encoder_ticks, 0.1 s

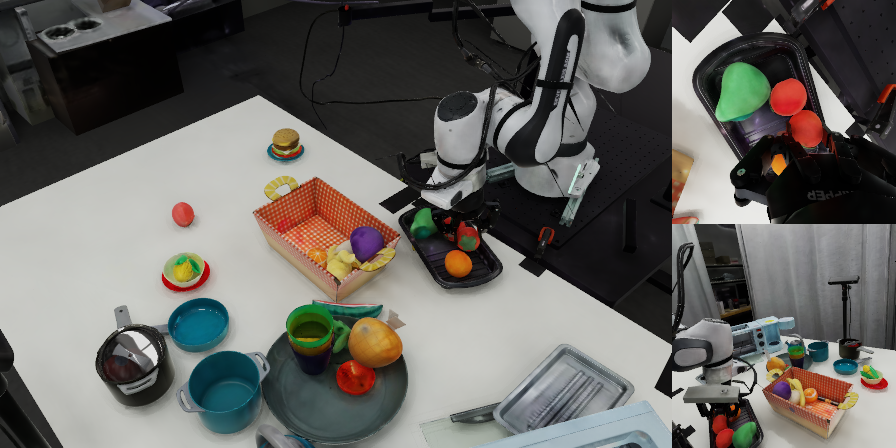R joints -11 5 11 -161 12 154 -58, 309 9 45, -21 10 -97, -71 67 22, 46. Camera 1099 473 878, -49 -55 -67, -75 66 1
1924,2103,2168,213,2181,3803,1389,46

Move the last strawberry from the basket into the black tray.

1929,2115,2170,219,2177,3823,1407,12
